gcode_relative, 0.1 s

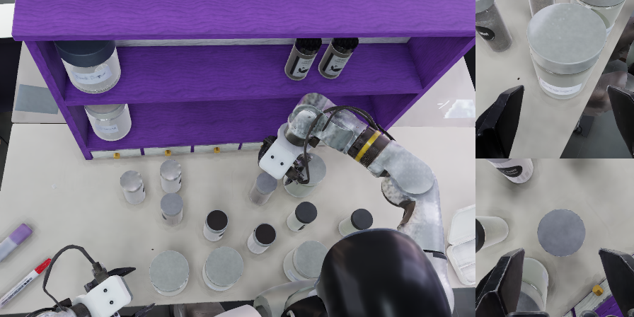R 294 -9 117, -23 20 -95, 68 73 -1, 58. L 96 261 94, 37 -73 -58, -89 -46 0, 66. Camera 13 201 859, 38 -17 -91, -12 -98 13

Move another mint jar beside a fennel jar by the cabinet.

T1 G91 G1 X-1.2 Y1.3 Z-4.5 A-0.1 B0.1 C0.1 S65.4
T2 G91 G1 X0.0 Y0.0 Z0.0 A0.0 B0.1 C-0.2 S65.8
